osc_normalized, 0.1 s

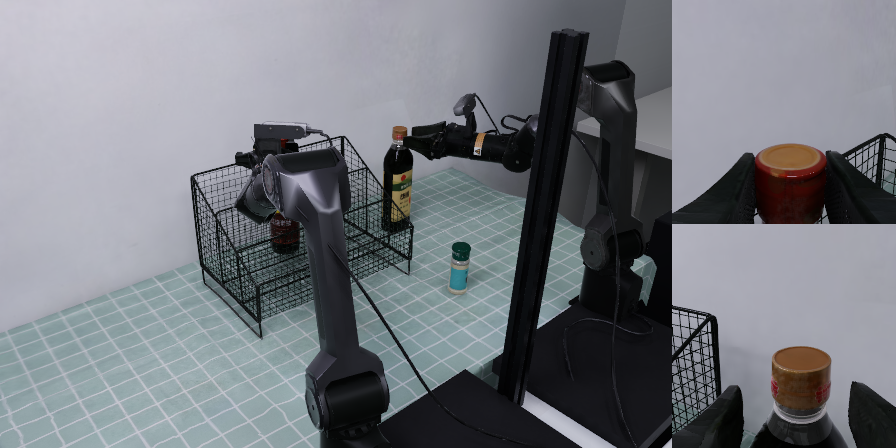R 461 -261 231, 89 46 -2, 46 -89 3, 51. L 511 43 276, 71 -70 6, -70 -71 -1, 30. Camera -473 694 735, 69 -55 -48, -62 -78 0

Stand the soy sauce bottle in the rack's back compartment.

[0.048, 0.015, 0.000, 0.013, 0.001, -0.003, -0.04, 0.000, 0.000, 0.000, 0.000, 0.000, 0.000, 1.00]
